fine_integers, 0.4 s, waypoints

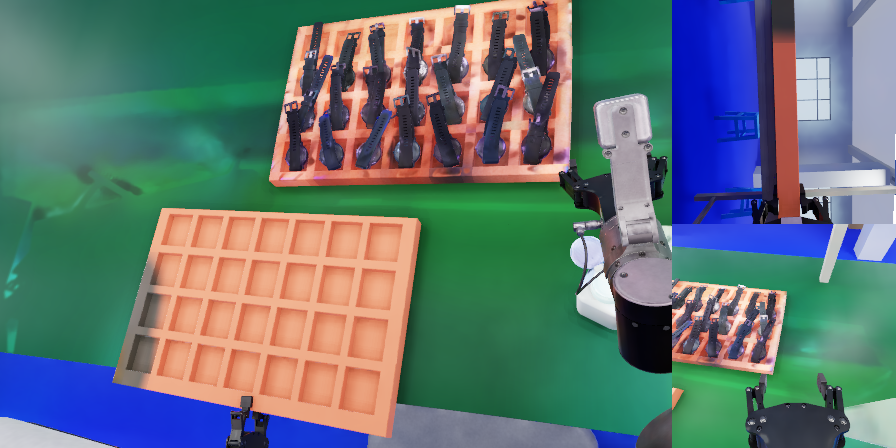R 470 -235 179, 82 10 -57, 13 -99 2, 71. L 147 273 15, 100 10 -1, 1 0 100, 26. Camera 147 -204 863, 31 39 -87, 14 -92 -36
46952,-23540,17938,-27322,-1948,-14418,7060,14674,27332,1521,11612,12885,12762,2636

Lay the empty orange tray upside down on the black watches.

46952,-23541,17938,-27322,-1948,-14418,7060,16510,27262,10568,11993,12508,13303,0
